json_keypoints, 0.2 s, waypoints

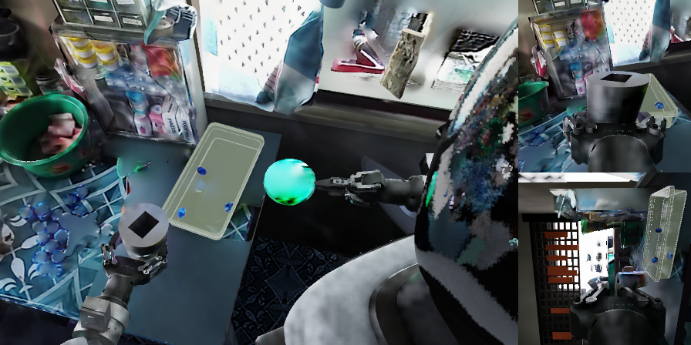R 309 -84 225, 47 88 0, 0 0 -100, 11. L 397 269 107, 83 -49 -27, -54 -83 -16, 89. Camera -10 168 873, 50 -20 -84, -36 -93 0
{"right": {"points": [253.1, -189.7, 224.6, 309.1, -83.6, 240.7, 309.0, -83.4, 209.3]}, "left": {"points": [297.5, 327.3, 138.4, 368.1, 223.6, 97.7, 426.7, 314.4, 115.4]}}

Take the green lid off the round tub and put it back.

{"right": {"points": [253.1, -189.7, 224.6, 309.1, -83.5, 235.1, 309.0, -83.4, 215.1]}, "left": {"points": [289.5, 331.0, 124.8, 370.1, 241.9, 91.3, 406.9, 298.9, 97.5]}}
